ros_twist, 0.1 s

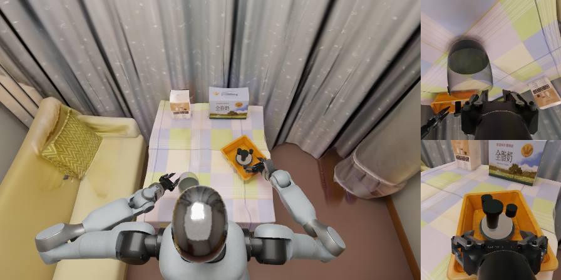R 559 -249 73, 69 39 -61, 50 -87 0, 101. L 413 166 167, 69 -37 -62, 61 76 22, 33. Camera -164 -28 1425, 54 1 -84, 1 -100 -1

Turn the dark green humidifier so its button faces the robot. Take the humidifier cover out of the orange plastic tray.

right_twist: {linear: {x: 0.045, y: 0.013, z: -0.035}, angular: {x: 0.00, y: 0.00, z: 0.00}}
right_gripper: {position: 0.102}
left_twist: {linear: {x: 0.026, y: -0.026, z: -0.021}, angular: {x: 0.00, y: 0.00, z: 0.00}}
left_gripper: {position: 0.032}
